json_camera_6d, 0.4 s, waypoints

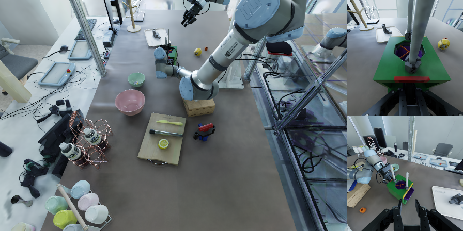R 80 -715 1397, -64 67 38, -44 -72 53, 42. L -62 -424 1463, 10 -7 99, 99 12 -9, 23. Camera 1000, 1 -59 -81
{"right": {"position": [0.080, -0.715, 1.397], "rotation": [-0.629, -0.169, -0.758, -0.442, -0.724, 0.529], "gripper": 0.042}, "left": {"position": [-0.062, -0.424, 1.463], "rotation": [0.114, -0.990, -0.080, 0.989, 0.121, -0.088], "gripper": 0.023}}

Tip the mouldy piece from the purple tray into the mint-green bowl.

{"right": {"position": [0.080, -0.715, 1.397], "rotation": [-0.629, -0.169, -0.759, -0.442, -0.725, 0.528], "gripper": 0.042}, "left": {"position": [-0.061, -0.424, 1.463], "rotation": [0.114, -0.990, -0.079, 0.989, 0.121, -0.089], "gripper": 0.042}}
